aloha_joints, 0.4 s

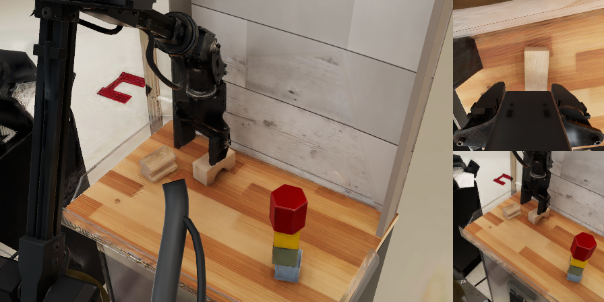R joints 13 26 11 3 52 21, 349 72 56, 1 1 -100, -20 -98 -1, 55. Camera -167 -293 585, 64 40 -65, 53 -85 0
[0.220, 0.462, 0.195, 0.059, 0.899, 0.365, 0.99]

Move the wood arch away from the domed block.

[0.194, 0.503, 0.142, 0.052, 0.918, 0.336, 1.00]
